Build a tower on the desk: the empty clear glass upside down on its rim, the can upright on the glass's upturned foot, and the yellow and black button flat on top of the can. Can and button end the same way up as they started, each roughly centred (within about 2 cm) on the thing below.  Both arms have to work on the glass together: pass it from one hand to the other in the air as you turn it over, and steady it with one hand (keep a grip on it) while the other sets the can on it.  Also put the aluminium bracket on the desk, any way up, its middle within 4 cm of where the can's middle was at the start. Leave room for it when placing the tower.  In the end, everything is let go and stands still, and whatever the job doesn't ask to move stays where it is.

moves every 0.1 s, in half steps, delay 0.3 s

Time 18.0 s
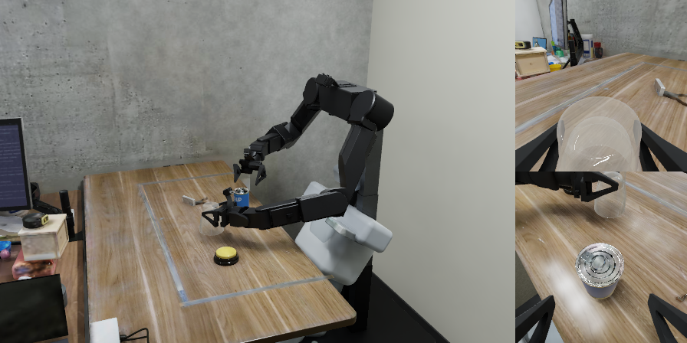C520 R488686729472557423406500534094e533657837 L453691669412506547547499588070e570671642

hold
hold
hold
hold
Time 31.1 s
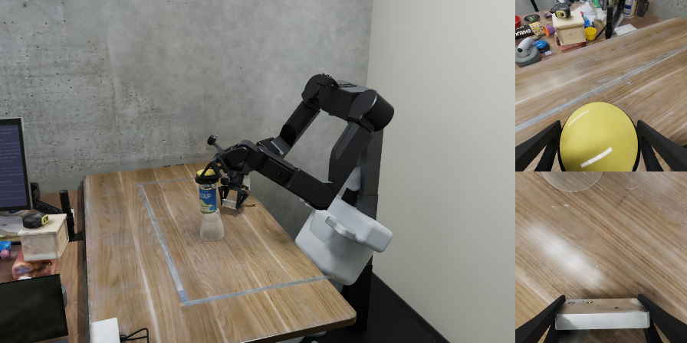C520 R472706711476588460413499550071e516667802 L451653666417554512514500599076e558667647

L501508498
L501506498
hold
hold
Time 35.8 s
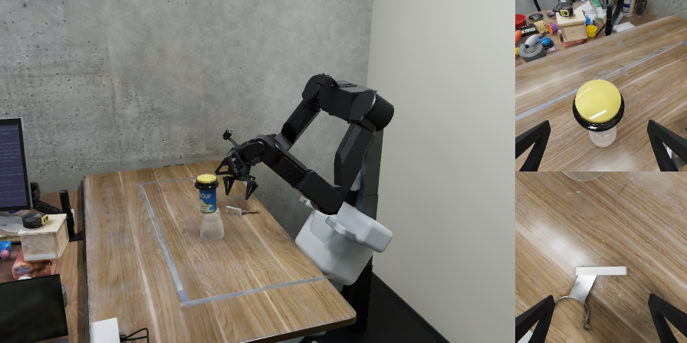C520 R479698718476588459413500550094e518665811 L466647664417555512514501599099e566671645

done
